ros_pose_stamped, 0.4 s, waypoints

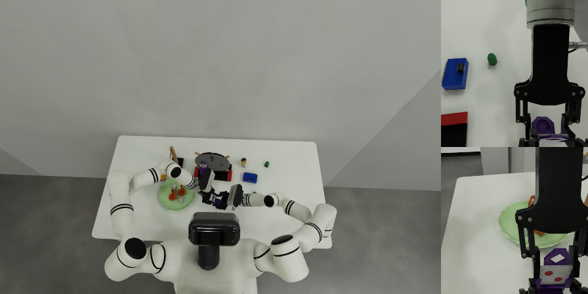R 298 -19 96, 20 74 -64, 97 -26 1, 45. L 302 1 123, -11 -48 -87, -97 26 -2, 37. Camera -86 -41 1330, 49 0 -87, -2 -100 -1
right_pose: {position: {x: 0.2982, y: -0.0188, z: 0.0961}, orientation: {x: -0.719, y: -0.553, z: -0.337, w: 0.255}}
right_gripper: {position: 0.0454}
left_pose: {position: {x: 0.3025, y: 0.0007, z: 0.1233}, orientation: {x: 0.586, y: -0.768, z: 0.165, w: 0.198}}
left_gripper: {position: 0.0371}

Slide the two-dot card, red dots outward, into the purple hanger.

right_pose: {position: {x: 0.2982, y: -0.0188, z: 0.0960}, orientation: {x: -0.719, y: -0.553, z: -0.337, w: 0.255}}
right_gripper: {position: 0.0000}
left_pose: {position: {x: 0.3025, y: 0.0004, z: 0.1228}, orientation: {x: 0.587, y: -0.768, z: 0.164, w: 0.198}}
left_gripper: {position: 0.0510}
